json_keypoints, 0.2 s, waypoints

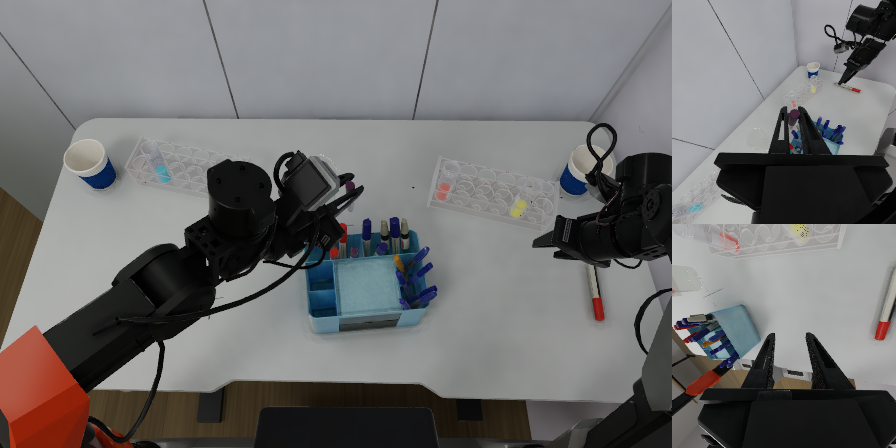R 320 -333 143, 26 34 -90, -22 -89 -40, 38. L 321 -14 331, 65 -73 -23, -76 -61 -21, 13. Camera 5 -5 853, 45 1 -89, 1 -100 -1
{"right": {"points": [288.9, -373.8, 251.4, 326.6, -307.5, 154.4, 313.7, -358.9, 131.4]}, "left": {"points": [243.9, 73.8, 358.9, 308.8, -23.7, 327.8, 334.1, -3.4, 334.6]}}

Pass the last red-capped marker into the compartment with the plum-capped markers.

{"right": {"points": [280.7, -392.0, 236.7, 322.8, -333.3, 136.7, 311.5, -386.8, 117.3]}, "left": {"points": [256.8, 85.9, 352.2, 326.4, -5.1, 315.1, 341.6, 7.6, 317.7]}}
